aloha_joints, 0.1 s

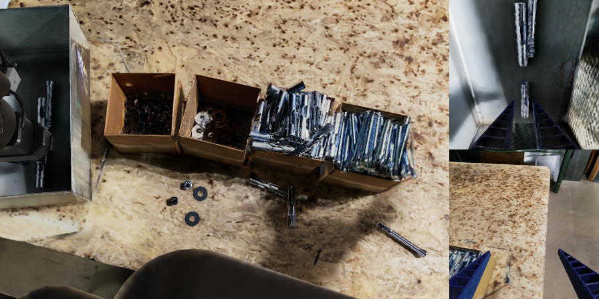R joints -17 -46 -27 -132 -59 91 -81, 437 -313 199, 78 23 -59, 26 -96 -2, 103. L joints -54 112 -70 -131 92 59 31, 215 362 32, 0 -1 -100, 36 -93 1, 28. Camera 148 6 737, 24 7 -97, 29 -96 0
[-0.949, 1.949, -1.220, -2.293, 1.612, 1.025, 0.533, 0.27, -0.305, -0.797, -0.477, -2.308, -1.038, 1.582, -1.413, 1.00]

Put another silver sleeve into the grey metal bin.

[-0.994, 1.996, -1.174, -2.316, 1.692, 1.083, 0.593, 0.29, -0.305, -0.797, -0.477, -2.308, -1.038, 1.582, -1.413, 1.00]
